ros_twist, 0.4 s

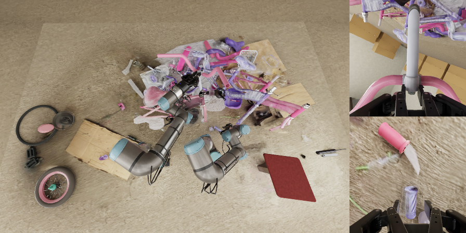R 251 -374 66, 13 15 -98, -77 64 0, 54. L 555 -62 549, 68 -73 -1, 66 61 -44, 27. Camera 94 113 1248, 25 -3 -97, -3 -100 2

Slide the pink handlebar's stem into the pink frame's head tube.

right_twist: {linear: {x: 0.000, y: 0.000, z: 0.000}, angular: {x: 0.00, y: 0.00, z: 0.00}}
right_gripper: {position: 0.054}
left_twist: {linear: {x: -0.006, y: -0.003, z: -0.023}, angular: {x: 0.00, y: 0.00, z: 0.00}}
left_gripper: {position: 0.000}
